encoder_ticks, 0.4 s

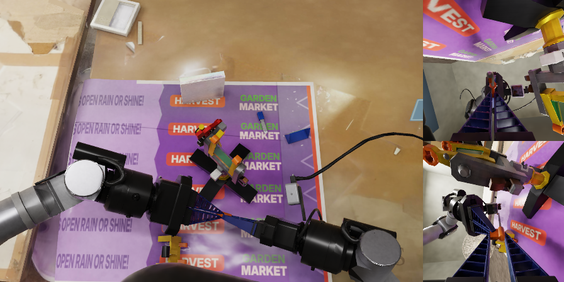R joints -12 -51 41 -101 -132 42 -120, 259 -18 118, 18 95 -24, 21 -27 -94, 27. L joints -16 51 -40 -106 114 43 12, 260 4 122, 5 -91 -41, 97 -7 25, 6. Camera 153 -4 862, 34 7 -94, 21 -98 0
1911,1471,2513,904,546,2523,679,27,1864,2632,1597,846,3349,2538,2186,6

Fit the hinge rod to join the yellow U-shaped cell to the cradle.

1911,1471,2513,904,546,2523,679,0,1864,2632,1597,846,3349,2538,2186,17
